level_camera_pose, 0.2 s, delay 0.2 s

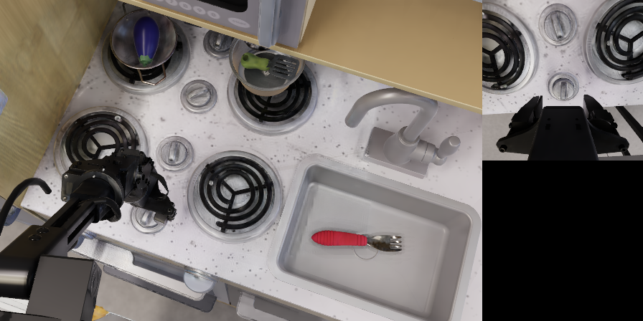R -128 763 186, 0 100 2, 91 1 -41, 54. Camera 888, 0 95 31, 100 0 0
R468691297500600502591501459054

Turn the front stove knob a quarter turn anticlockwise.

R469700296501600502590500457054
